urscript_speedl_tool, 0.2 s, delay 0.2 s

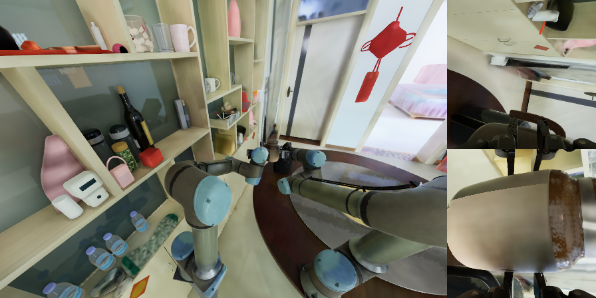R 352 558 782, -15 44 89, 6 -89 45, 22. L 227 558 795, 28 49 82, 7 -87 49, 22. Camera 915, -5 54 84, 100 8 0

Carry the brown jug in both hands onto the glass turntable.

speedl(in_tool([-0.048, -0.026, -0.005, 0.00, 0.00, 0.00]), a=5) # right
rq_move(192) # right
speedl(in_tool([-0.047, -0.024, 0.020, -0.01, -0.03, 0.01]), a=5) # left
rq_move(192) # left
